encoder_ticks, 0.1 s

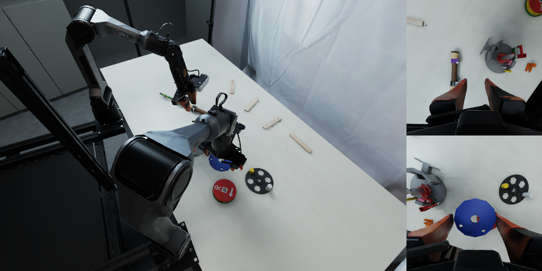R joints 28 89 -53 0 53 4, 255 -167 108, 11 4 -99, 40 -92 1, 86. L joints -19 97 -63 -14 50 40, 293 102 119, 12 -24 -96, -87 -50 1, 35. Camera 14 -423 688, 33 51 -79, 84 -54 1
2368,3066,1443,2050,2648,2093,86,1827,3148,1326,1887,2618,2509,35

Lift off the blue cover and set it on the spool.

2310,3029,1500,2066,2623,2000,45,1759,3144,1322,1922,2593,2408,28
